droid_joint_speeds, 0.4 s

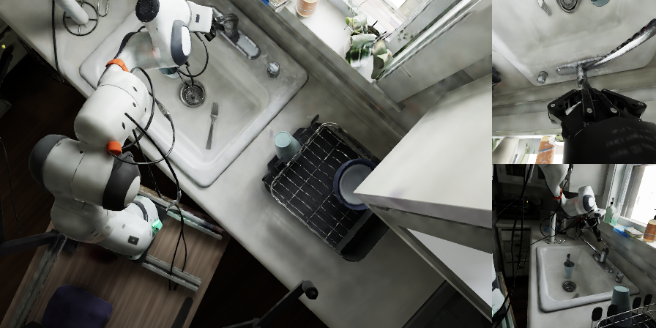R joints 3 12 0 -118 -30 149 59, 664 3 381, 36 -24 -90, 53 85 -1, 4. Camera 274 -294 1629, 3 2 -100, 42 -91 0

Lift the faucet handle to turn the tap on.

[-0.03, 0.07, 0.01, 0.12, 0.05, -0.04, -0.08, 0.96]
